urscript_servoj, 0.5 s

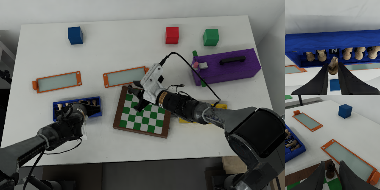R joints 37 106 -43 -25 -34 13, 332 21 94, 55 70 -46, 79 -61 2, 21. L joints -34 87 -30 63 25 85, 284 212 51, 56 11 -82, -9 99 7, 14. Camera 0 -1 853, 37 -1 -93, -3 -100 0
servoj([0.6444, 1.8421, -0.7550, -0.4392, -0.5973, 0.2224]) # right
rq_move(194) # right
servoj([-0.5948, 1.5241, -0.5166, 1.0965, 0.4308, 1.4885]) # left
rq_move(215) # left

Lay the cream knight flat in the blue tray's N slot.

servoj([0.6417, 1.8376, -0.7512, -0.4412, -0.6426, 0.2244]) # right
rq_move(192) # right
servoj([-0.5954, 1.5268, -0.5166, 1.0966, 0.4537, 1.4885]) # left
rq_move(255) # left
